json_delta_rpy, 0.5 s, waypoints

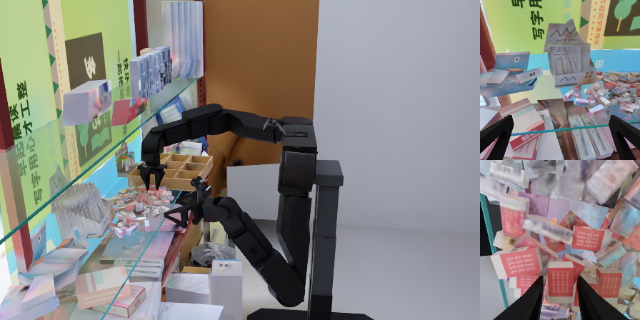R 665 -82 48, 2 17 -99, 100 -8 0, 35. L 496 280 142, 98 -15 -9, -15 -99 0, 99. Base. Camera 164 1639 806, 9 -94 -34, -100 -9 0

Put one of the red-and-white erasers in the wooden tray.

{"right": {"position": {"x": 0.1, "y": 0.8, "z": 1.6}, "rotation": {"roll": 0.3, "pitch": 0.0, "yaw": 0.0}, "grip": 0.18}, "left": {"position": {"x": 0.1, "y": 0.0, "z": -0.1}, "rotation": {"roll": -0.1, "pitch": 0.1, "yaw": 0.0}}, "base": {"forward": -0.1, "left": -0.1, "turn_left": 0.0}}
